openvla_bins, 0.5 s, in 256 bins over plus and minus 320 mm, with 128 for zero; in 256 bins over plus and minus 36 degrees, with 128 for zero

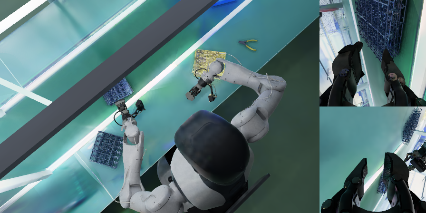R 183 -55 1336, -57 69 43, -37 26 -89, 25. L -238 -21 1313, -40 -71 58, 20 55 81, 27. Camera 1394, 0 -17 -99

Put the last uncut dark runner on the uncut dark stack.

128 128 128 128 128 128 55 128 124 103 124 131 129 57
